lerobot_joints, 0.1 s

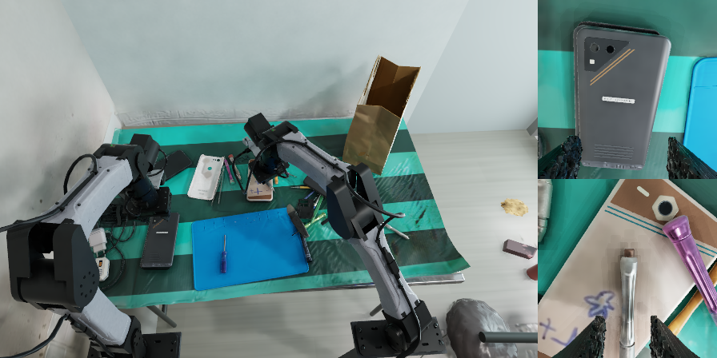R joints 33 143 128 -60 1 2, 456 -17 34, 22 12 -97, 51 -86 1, 30. L joints -8 97 76 -69 1 -11, 299 269 102, -1 -1 -100, 4 -100 1, 53. Camera -109 5 864, 56 -3 -83, -6 -100 0
{"right_j1.pos": 32.8, "right_j2.pos": 142.6, "right_j3.pos": 127.5, "right_j4.pos": -60.2, "right_j5.pos": 0.8, "right_j6.pos": 1.5, "right_grip.pos": 32, "left_j1.pos": -7.9, "left_j2.pos": 97.0, "left_j3.pos": 76.4, "left_j4.pos": -69.4, "left_j5.pos": 0.5, "left_j6.pos": -10.8, "left_grip.pos": 57}

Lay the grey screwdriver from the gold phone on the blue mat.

{"right_j1.pos": 32.8, "right_j2.pos": 142.5, "right_j3.pos": 125.8, "right_j4.pos": -58.4, "right_j5.pos": 0.8, "right_j6.pos": 1.7, "right_grip.pos": 32, "left_j1.pos": -8.6, "left_j2.pos": 97.7, "left_j3.pos": 82.2, "left_j4.pos": -75.5, "left_j5.pos": 0.4, "left_j6.pos": -15.0, "left_grip.pos": 33}
